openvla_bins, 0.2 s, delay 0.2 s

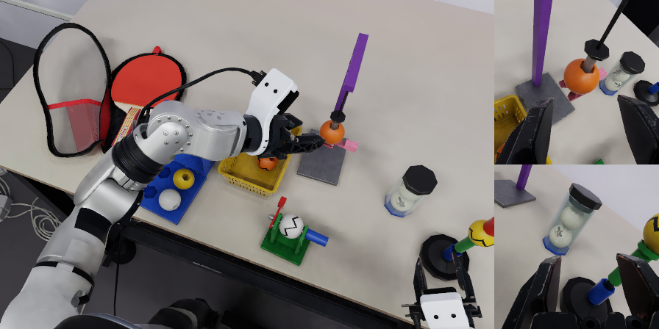R 289 149 594, 7 -81 58, 86 -25 -45, 44. L 91 -49 592, 81 -8 59, 52 56 -64, 50. Camera 687, 0 -48 -88

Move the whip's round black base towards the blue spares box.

136 134 133 125 111 147 133 128 128 128 128 128 128 153
